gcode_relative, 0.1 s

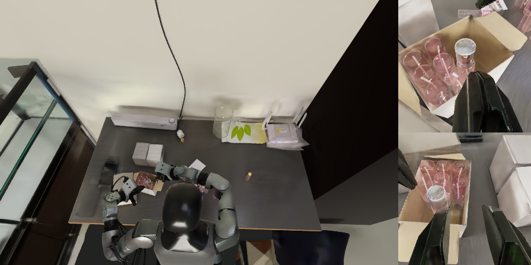R 288 182 120, 13 83 -55, 99 -12 5, 28. L 224 247 90, 58 -62 -52, -74 -67 -2, 0. Camera -114 -42 1103, 56 3 -83, 7 -100 1

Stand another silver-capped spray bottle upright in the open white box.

T1 G91 G1 X0.7 Y-18.3 Z-0.4 A-1.4 B-0.6 C3.6 S27.5
